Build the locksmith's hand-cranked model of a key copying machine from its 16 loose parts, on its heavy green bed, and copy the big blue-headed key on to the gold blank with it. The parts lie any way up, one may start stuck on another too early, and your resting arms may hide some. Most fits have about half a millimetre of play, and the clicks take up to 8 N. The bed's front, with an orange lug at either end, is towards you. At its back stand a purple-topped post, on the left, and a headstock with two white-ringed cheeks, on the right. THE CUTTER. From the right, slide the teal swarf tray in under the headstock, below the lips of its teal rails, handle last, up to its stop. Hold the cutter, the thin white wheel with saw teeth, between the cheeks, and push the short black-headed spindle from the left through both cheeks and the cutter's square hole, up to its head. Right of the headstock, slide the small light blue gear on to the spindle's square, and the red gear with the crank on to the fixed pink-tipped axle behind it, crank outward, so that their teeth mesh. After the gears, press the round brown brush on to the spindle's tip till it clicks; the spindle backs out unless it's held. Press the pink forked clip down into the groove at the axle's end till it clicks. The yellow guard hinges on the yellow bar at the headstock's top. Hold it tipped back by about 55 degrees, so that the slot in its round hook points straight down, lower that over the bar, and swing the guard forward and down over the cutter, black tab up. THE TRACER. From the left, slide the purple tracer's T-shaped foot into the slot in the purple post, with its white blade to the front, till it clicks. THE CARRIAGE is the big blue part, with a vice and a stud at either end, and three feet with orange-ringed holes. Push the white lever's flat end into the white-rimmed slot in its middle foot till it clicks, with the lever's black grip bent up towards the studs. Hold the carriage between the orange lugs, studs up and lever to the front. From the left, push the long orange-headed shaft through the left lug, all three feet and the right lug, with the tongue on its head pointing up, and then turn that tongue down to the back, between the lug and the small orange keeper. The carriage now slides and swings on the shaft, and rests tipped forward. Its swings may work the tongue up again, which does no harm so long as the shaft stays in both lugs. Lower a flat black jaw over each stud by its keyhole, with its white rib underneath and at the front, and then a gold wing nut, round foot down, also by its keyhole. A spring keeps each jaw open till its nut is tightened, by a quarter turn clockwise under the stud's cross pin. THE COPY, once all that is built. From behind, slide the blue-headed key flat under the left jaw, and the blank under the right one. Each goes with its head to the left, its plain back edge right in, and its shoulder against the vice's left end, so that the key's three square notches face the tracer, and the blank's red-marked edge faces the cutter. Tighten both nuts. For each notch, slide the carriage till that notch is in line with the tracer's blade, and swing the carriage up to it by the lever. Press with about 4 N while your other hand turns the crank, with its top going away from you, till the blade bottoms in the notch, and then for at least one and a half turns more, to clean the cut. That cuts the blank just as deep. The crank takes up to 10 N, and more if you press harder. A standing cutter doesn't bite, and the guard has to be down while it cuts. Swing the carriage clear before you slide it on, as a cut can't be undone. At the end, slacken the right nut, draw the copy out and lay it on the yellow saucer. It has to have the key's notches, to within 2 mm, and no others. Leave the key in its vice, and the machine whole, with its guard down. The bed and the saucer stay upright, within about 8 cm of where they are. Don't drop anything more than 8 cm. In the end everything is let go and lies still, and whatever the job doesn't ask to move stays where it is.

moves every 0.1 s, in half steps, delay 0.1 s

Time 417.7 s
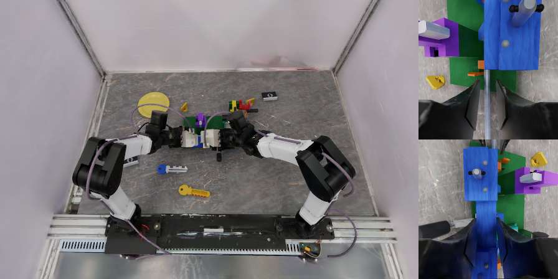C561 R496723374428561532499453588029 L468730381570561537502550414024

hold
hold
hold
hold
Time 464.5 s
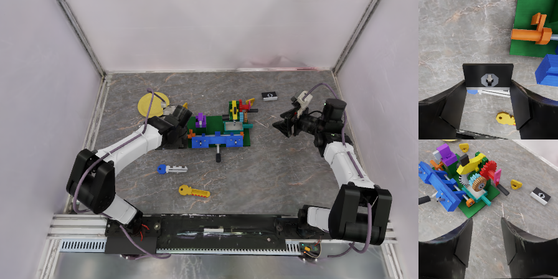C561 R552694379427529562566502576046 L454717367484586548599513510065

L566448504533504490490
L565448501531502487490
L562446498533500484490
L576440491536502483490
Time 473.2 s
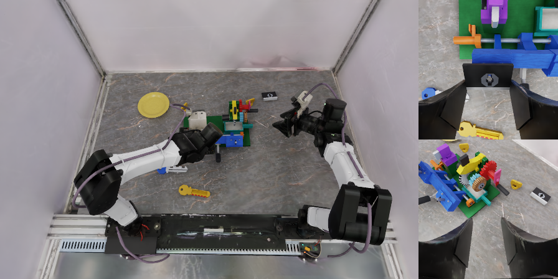C561 R552694379427529562566502576046 L480713365497570572600502503065

L506498496
L505496498
L504496500
L504496502
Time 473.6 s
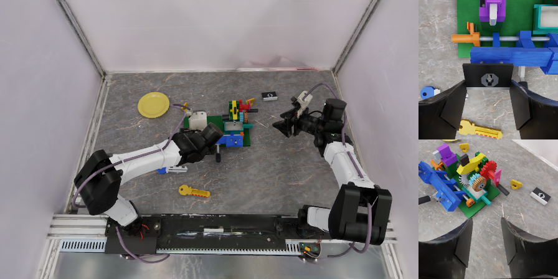C561 R552694379427529562566502576046 L481713364497571571600501503065

L501496503
L501496503
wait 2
L501502503
L501504503503502499490
L501504503
L501504503
L500506500
L498508499
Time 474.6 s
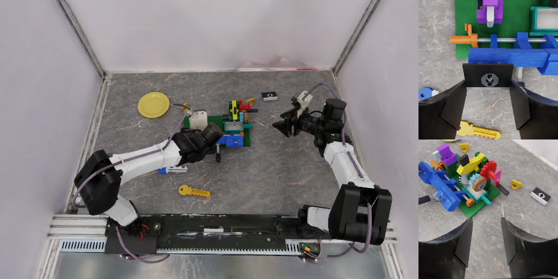C561 R552694379427529562566502576046 L482713365499570572600499502065

L496508498
L495508496
L493510495
L493508495
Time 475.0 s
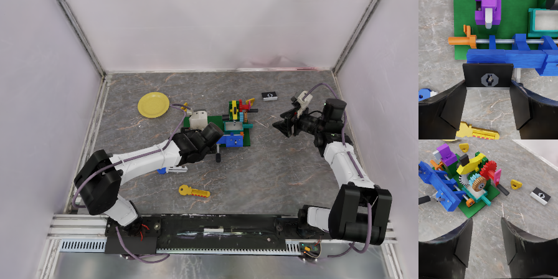C561 R552694379427529562566502576046 L482713365499569572600499502065

L496504498
hold
hold
hold
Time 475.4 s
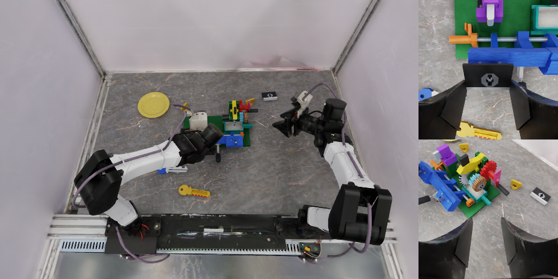C561 R552694379427529562566502576046 L481714365499570572600500502065

L497502501
L496504505
L496506505
L497506507
L499506506
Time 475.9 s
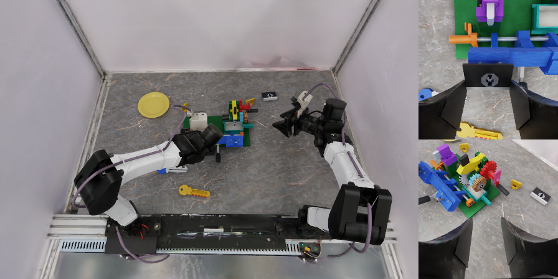C561 R552694379427529562566502576046 L481714365499570572600500501065

L499508506
L499510506
L498512506
L499514508
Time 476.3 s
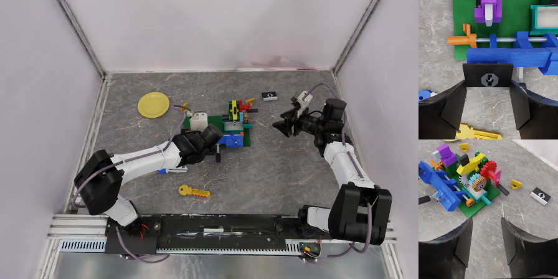C561 R552694379427529562566502576046 L482714365500569572600500501065

L498516510
L496516509
L494516508
L493516506
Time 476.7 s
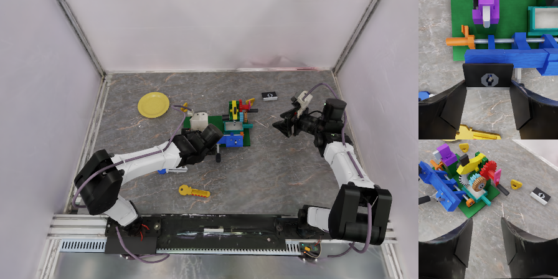C561 R552694379427529562566502576046 L482714365501569573600499500065

L493516506
L493516506
L493516506
L493516506
L494516504
L494516504
L494516504
L494516504
L494516504
L494516504
L494510498
L495504491495498502490
L494496489495498502490
L495488487495498502490
L495488487495498502490
L495488487497498503490
L498486490
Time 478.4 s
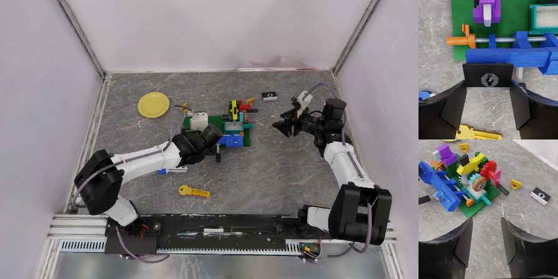C561 R552694379427529562566502576046 L482715365500570572600500500065

L502484494
L502484494
L502482494
L502484496
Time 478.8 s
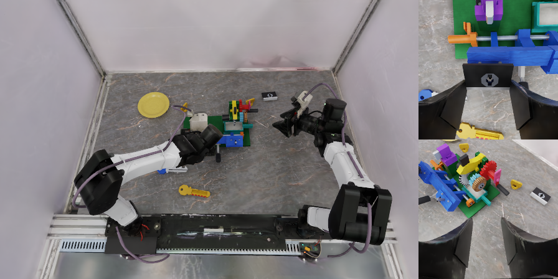C561 R552694379427529562566502576046 L481715365499570571600501500065

L501484498
L504484502
L507484505
L507486505
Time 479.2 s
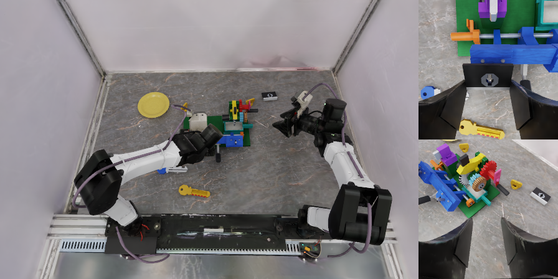C561 R552694379427529562566502576046 L480715364498571570600502501065

L507488505
L505490504
L505494504
L503496503
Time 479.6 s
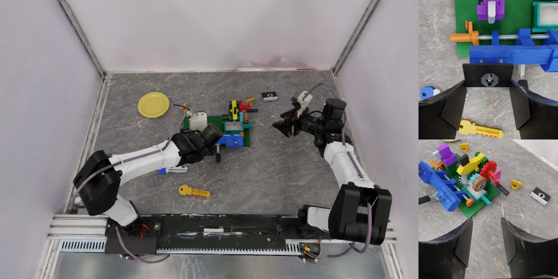C561 R552694379427529562566502576046 L481713364499571571600501501065

L503498503
L502498505
L500498504
hold
hold
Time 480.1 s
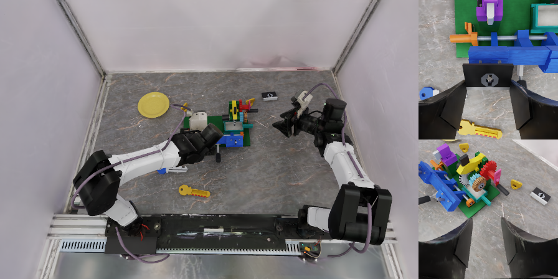C561 R552694379427529562566502576046 L481713364499570571600500501065

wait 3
L497506503
L496508505501502503490
L495510507
L496514505
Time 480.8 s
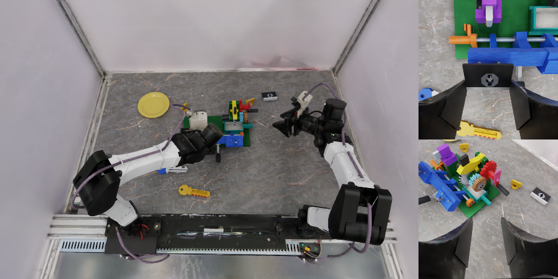C561 R552694379427529562566502576046 L482712365500569572600499501065

L493518501498502506490
L491522501497502507490
L489524500497502507490
L489528500497502507490
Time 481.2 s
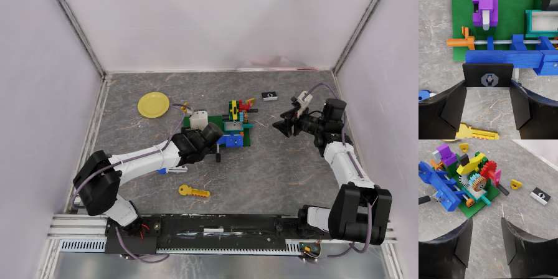C561 R552694379427529562566502576046 L483712365501568573600498501065

L488530502497502507490
L487532501494502508490
L485538500494500508490
L483542499492498509490
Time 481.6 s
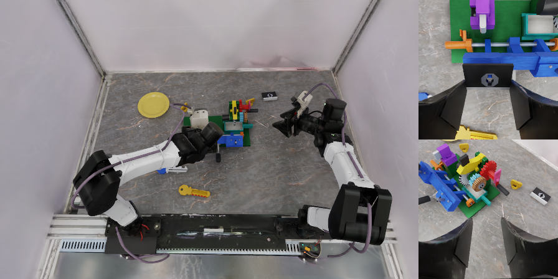C561 R552694379427529562566502576046 L484711366502567574600496500065

L481542498492500509490
L482544497492500509490
L483540495492500509490
L483542495492500509490
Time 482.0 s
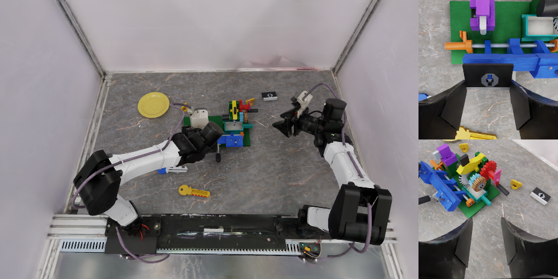C561 R552694379427529562566502576046 L484711367502567574600496501065

L483542495492500509490
L481542494492500509490
L483540495492500509490
L483540493492500509490
L483540493492500509490
L483540493492500509490
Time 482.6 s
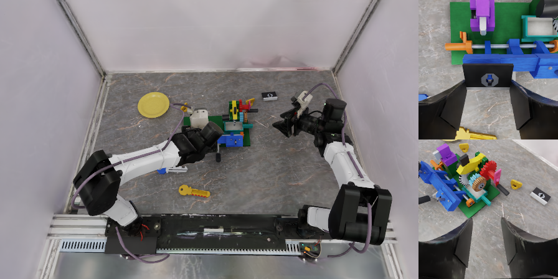C561 R552694379427529562566502576046 L484711367502566575600496500065

L483540493492500509490
L483542493490500509490
L483540495490500509490
L500500500500500500490
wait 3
L496502494497500503490
L494502489494500504490
L493502482493500506490
L493502482493500506490
L488502477491498507490
L485500474488498508490
L485498474488498508490
L492492479491498505490
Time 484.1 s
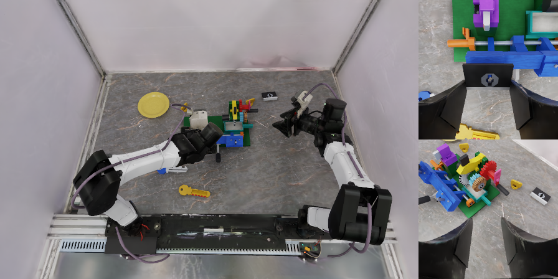C561 R552694379427529562566502576046 L482712365500569573600499501065

L501486487
L505484493
L507484494
L509484495
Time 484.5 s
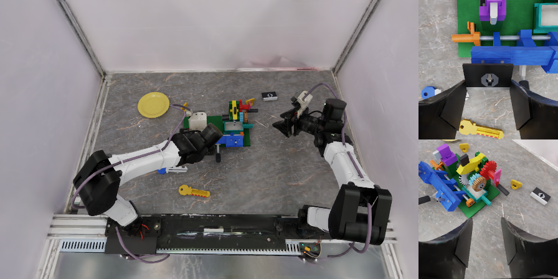C561 R552694379427529562566502576046 L480713364498570571600502502065

L508486497
L506490496
L504496495
L502498496
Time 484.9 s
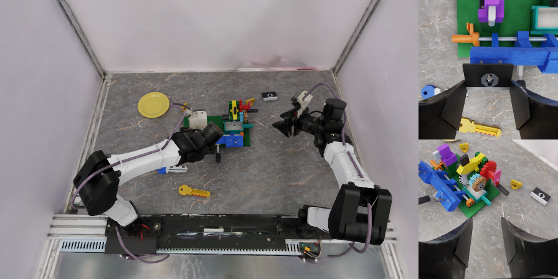C561 R552694379427529562566502576046 L481711364498571571600501503065

hold
L502496501
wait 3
L502496501
L502496501
hold
hold
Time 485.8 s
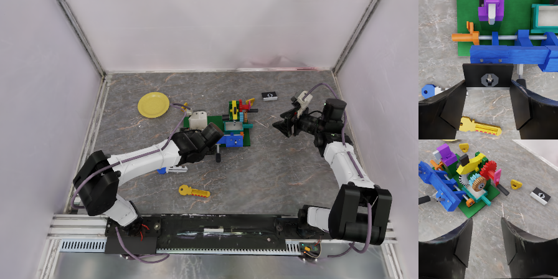C561 R552694379427529562566502576046 L481711364498571571600501502065

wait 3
L500502500503502499490
L503506499
L503506499
L499510497
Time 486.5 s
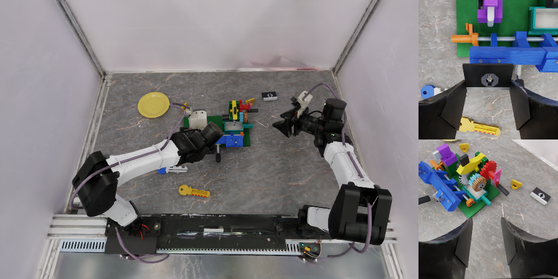C561 R552694379427529562566502576046 L482710364499570572600499502065

L495514496
L493514495
L493514495
L493516495
L493516495
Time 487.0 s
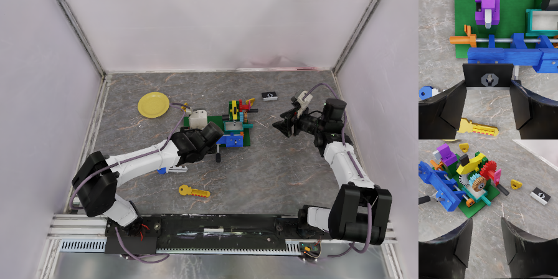C561 R552694379427529562566502576046 L482710364500569572600498502065

L493514495
L495508496
L498504499
hold
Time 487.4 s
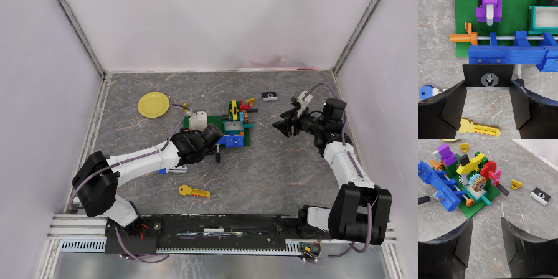C561 R552694379427529562566502576046 L481711364499570572600499502065

hold
L495504502
L492506503
L492506503
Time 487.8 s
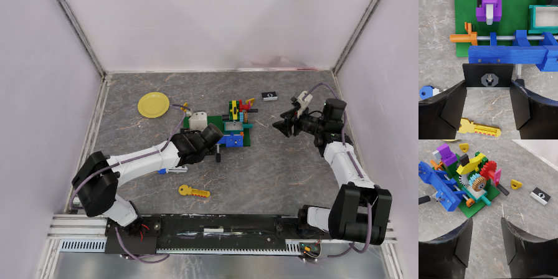C561 R552694379427529562566502576046 L481712363499570572600500501065

L494502504
L498498506
L498498506
L498498504
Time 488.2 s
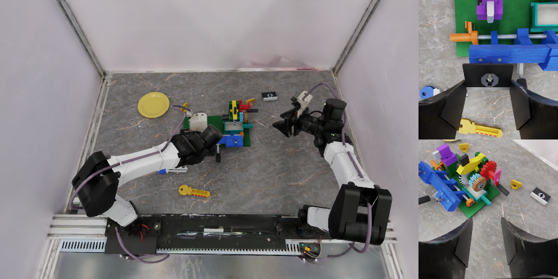C561 R552694379427529562566502576046 L481713363499570572600500501065

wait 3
L499504506501494498490
L498510510502492496490
L500510511500492496490
L498514510499494497490
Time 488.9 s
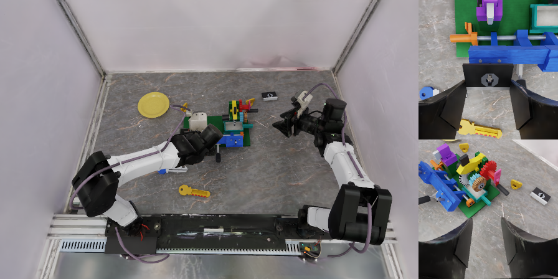C561 R552694379427529562566502576046 L481712364500569572600499501065

L499516506
L500518504
L501520503
L501524503
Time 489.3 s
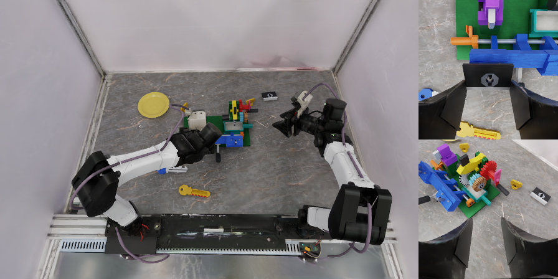C561 R552694379427529562566502576046 L481712365500569573600498502065

L501524503
L501526503
L501528503
L500530504
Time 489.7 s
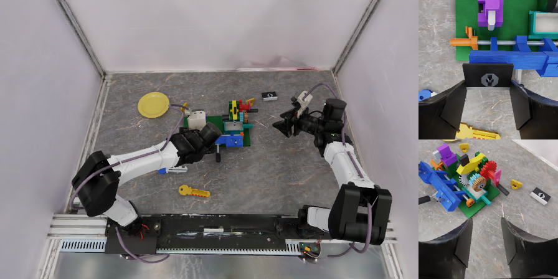C561 R552694379427529562566502576046 L481712366500568573600497503065

L500532504496500505490
L501530503
L501528503
L499528502
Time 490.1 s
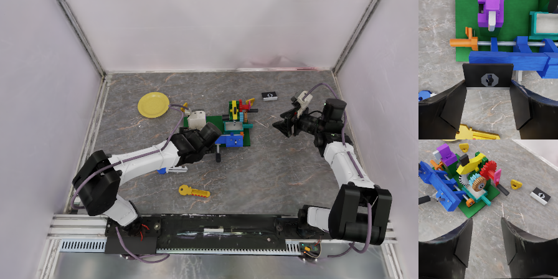C561 R552694379427529562566502576046 L481713366500568573600497503065

L499528502
L500528500
L500528500
L500528500
L500528500
L500528500
L500528500
L500528500
L500526500
L500528500
L501520494494500504490
L502512486494502504490
L503502484494502504490
L504492480496502505490
L502494481496502505490
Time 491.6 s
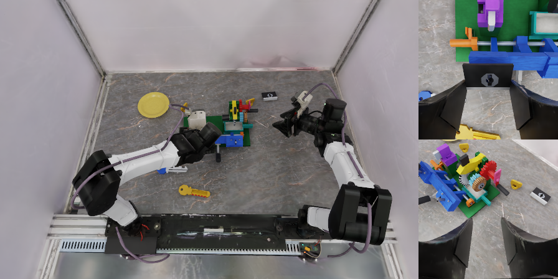C561 R552694379427529562566502576046 L481713366500568573600498503065

L501494483496502505490
L502492486
L505490489
L505488489
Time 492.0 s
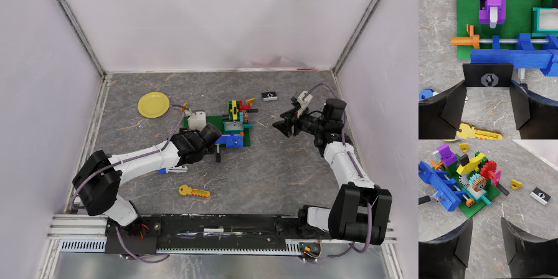C561 R552694379427529562566502576046 L480713365499569572600500502065

L507488490
L506488492
L505486498
L505484504
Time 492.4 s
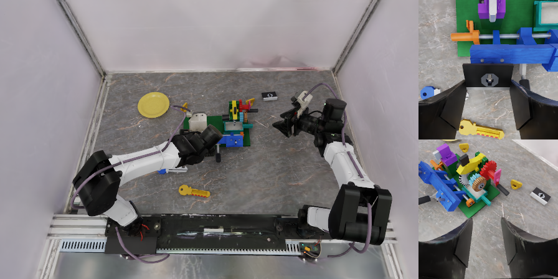C561 R552694379427529562566502576046 L480714363498570571600501501065

L504486506
L502490505
L501494503
hold
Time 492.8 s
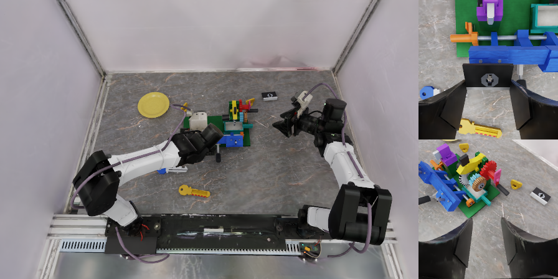C561 R552694379427529562566502576046 L481712364499570571600500501065

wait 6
L501500503
L501504503
L501504503
L501504503
L501504503
L501504503
L501504503
L501504503
L499506502
L500506500
